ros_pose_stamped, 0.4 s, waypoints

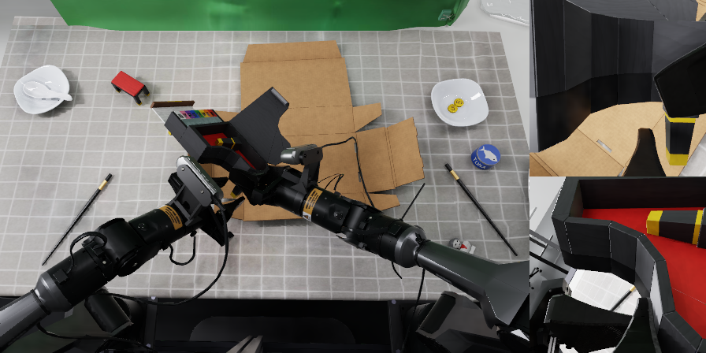R 245 49 199, 48 83 -28, 46 -51 -73, 55. L 209 78 191, 55 -59 -60, -75 -67 -3, 40. Camera 2 2 856, 34 2 -94, 2 -100 -2
right_pose: {position: {x: 0.2450, y: 0.0486, z: 0.1985}, orientation: {x: -0.796, y: -0.073, z: -0.348, w: 0.490}}
right_gripper: {position: 0.0551}
left_pose: {position: {x: 0.2091, y: 0.0784, z: 0.1911}, orientation: {x: 0.813, y: -0.372, z: 0.415, w: 0.171}}
left_gripper: {position: 0.0399}

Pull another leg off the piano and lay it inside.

right_pose: {position: {x: 0.2446, y: 0.0487, z: 0.2036}, orientation: {x: -0.790, y: -0.080, z: -0.356, w: 0.493}}
right_gripper: {position: 0.0403}
left_pose: {position: {x: 0.2215, y: 0.0654, z: 0.1702}, orientation: {x: 0.813, y: -0.369, z: 0.412, w: 0.180}}
left_gripper: {position: 0.0404}
